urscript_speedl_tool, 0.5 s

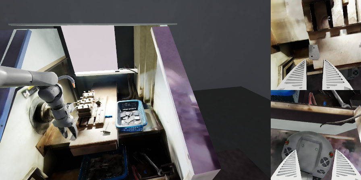R 87 854 149, -6 98 20, 96 0 27, 119. L -416 605 460, -1 100 0, 100 1 0, 53. Base. Camera 647, 0 50 87, 100 1 0

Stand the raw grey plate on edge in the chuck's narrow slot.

speedl(in_tool([0.000, 0.000, 0.000, 0.00, 0.00, 0.00]), a=5) # right
rq_move(2) # right
speedl(in_tool([0.007, 0.004, 0.006, -0.02, 0.01, -0.01]), a=5) # left
rq_move(140) # left
set_base([0.000, 0.000, 0.000])
